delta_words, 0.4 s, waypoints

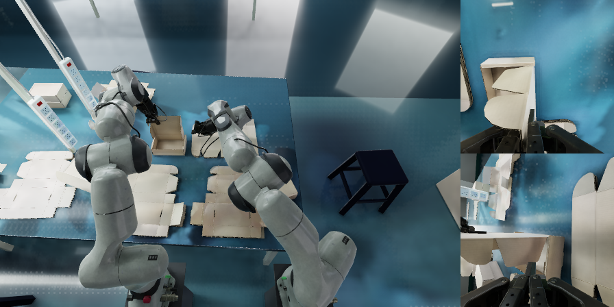R -184 1034 846, -78 60 15, 62 78 7, 0. L -377 1004 886, 25 97 2, 0 -3 100, 3. Camera 1170, 1 83 56, 100 -1 0

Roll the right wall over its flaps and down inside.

R left 24 down 26 near 13 tipaway 0 L right 0 tipaway 0 close 2
